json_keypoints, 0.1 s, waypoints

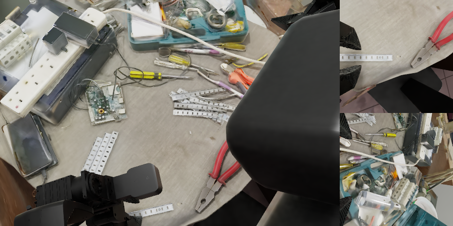R 271 -451 181, 77 29 -57, 37 -93 3, 95. L 250 98 59, -22 -25 -94, -75 66 0, 30. Camera 114 161 821, 25 -35 -90, -81 -59 0
{"right": {"points": [179.1, -486.0, 249.5, 249.8, -398.1, 179.1, 292.2, -504.5, 181.9]}, "left": {"points": [276.3, 128.1, 172.3, 230.9, 114.0, 59.4, 268.3, 81.5, 59.3]}}

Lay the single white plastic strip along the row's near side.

{"left": {"points": [276.4, 128.0, 165.4, 230.8, 113.7, 52.5, 268.1, 81.2, 52.4]}}
